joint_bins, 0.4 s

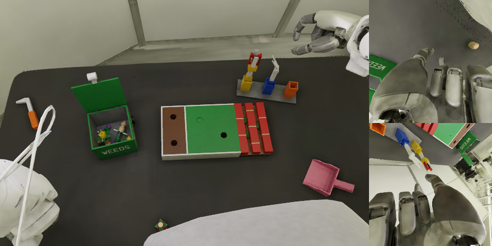R joints 101 -42 -20 60 -59 10 -4, 657 -232 228, 19 46 -87, -94 33 -3, 28, tips -49 -72 197, -46 -107 197, -28 -73 100, -8 -77 94, 10 -85 84. L joints 135 -20 -106 117 14 -23 -23, 279 406 60, -31 -13 -94, 16 97 -19, 26, tips -49 75 194, -47 109 192, -28 77 99, -7 79 94, 11 86 83. Camera 174 71 766, 45 -2 -89, -4 -100 0

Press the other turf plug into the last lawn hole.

128 128 128 128 128 128 128 81 128 128 128 128 128 128 128 128 128 128 128 128 128 128 128 109 133 102 126 162 113 128 76 128 128 128 128 128 128 128 128 128 128 128 128 128 128 128
